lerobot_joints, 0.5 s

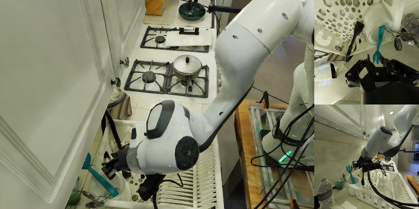R joints 5 21 23 -116 -82 142 119, 644 251 198, 67 -22 -71, 42 90 11, 38. Camera 447 557 852, 9 -65 -75, -99 -14 0
{"j1.pos": 4.9, "j2.pos": 20.7, "j3.pos": 23.5, "j4.pos": -116.0, "j5.pos": -81.9, "j6.pos": 142.2, "j7.pos": 119.2, "grip.pos": 44}

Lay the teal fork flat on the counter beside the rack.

{"j1.pos": 7.1, "j2.pos": 27.1, "j3.pos": 22.7, "j4.pos": -109.8, "j5.pos": -84.7, "j6.pos": 140.5, "j7.pos": 121.8, "grip.pos": 44}
